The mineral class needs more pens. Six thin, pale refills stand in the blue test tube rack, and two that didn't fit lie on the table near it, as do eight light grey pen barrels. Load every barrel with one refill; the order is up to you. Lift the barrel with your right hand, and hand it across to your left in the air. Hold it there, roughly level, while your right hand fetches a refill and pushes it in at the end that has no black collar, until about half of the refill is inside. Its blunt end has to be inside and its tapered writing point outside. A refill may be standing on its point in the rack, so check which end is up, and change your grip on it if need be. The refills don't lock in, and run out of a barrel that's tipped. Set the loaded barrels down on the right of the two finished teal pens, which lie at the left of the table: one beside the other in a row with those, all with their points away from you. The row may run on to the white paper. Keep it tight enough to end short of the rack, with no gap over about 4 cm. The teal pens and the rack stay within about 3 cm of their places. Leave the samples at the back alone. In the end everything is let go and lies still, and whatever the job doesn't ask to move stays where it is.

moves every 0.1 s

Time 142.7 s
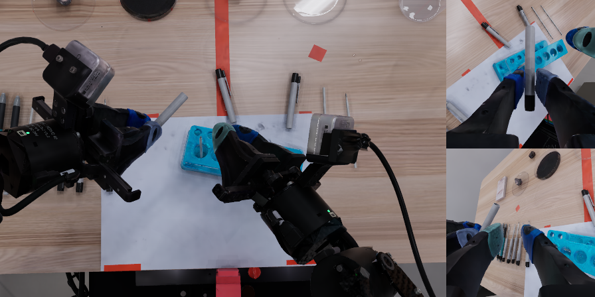C582 R500631276443536574564575513017e564605196 L484630276568565533568458441009e436605207

R501512493511489488500
R502512495512489488500
R502511494512489488500
R503512495512489488500
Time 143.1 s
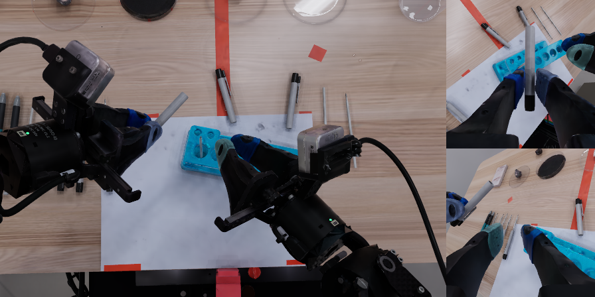C582 R501635274437533570572559536017e569603198 L484630276569565533568458441009e436605207

R502511495512489488500
R502512495511490487500
R501512495511489488500
R499515496512489488500
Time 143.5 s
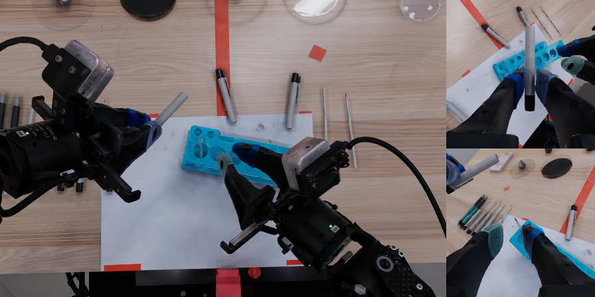C582 R501639271432532566573539557017e572602201 L484630276569565533568458440009e436605207

R499517498511490488500
R499513498506493493500
R500510500505495495500
R499510500505495495500
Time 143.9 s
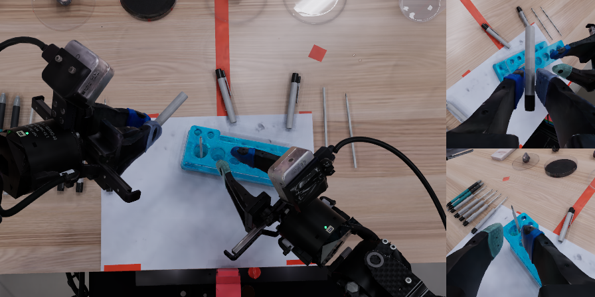C582 R500644271429532563570526566017e572603204 L484630276569565533568458440009e436605207

R499510500505496495500
R499508500504497496500
R498506500503497497500
R497506501504497497500
